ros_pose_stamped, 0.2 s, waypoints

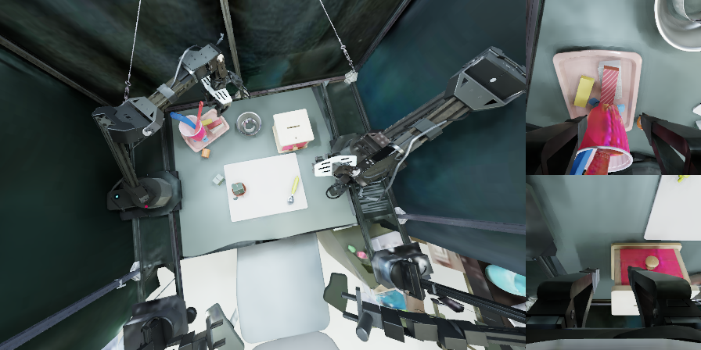R -3 -266 130, 50 1 -87, -1 100 0, 30. L 295 133 128, -16 30 -94, -88 -47 0, 54. Camera -122 3 715, 16 -3 -99, -20 -98 0
right_pose: {position: {x: -0.0029, y: -0.2661, z: 0.1305}, orientation: {x: -0.004, y: 0.967, z: 0.003, w: 0.256}}
right_gripper: {position: 0.0297}
left_pose: {position: {x: 0.2953, y: 0.1326, z: 0.1280}, orientation: {x: -0.843, y: 0.509, z: 0.149, w: 0.089}}
left_gripper: {position: 0.0543}

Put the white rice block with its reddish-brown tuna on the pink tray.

finished: true
